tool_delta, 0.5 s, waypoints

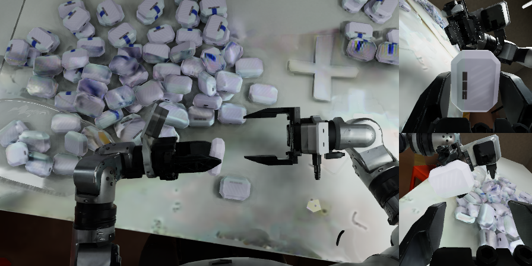R 85 582 166, -100 9 0, -3 -31 95, 61. L 24 588 138, 99 -10 4, -5 -77 -64, 43. Camera 732, 0 96 29, 100 0 0

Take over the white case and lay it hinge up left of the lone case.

R456521510501454519501 L461476486536446533457
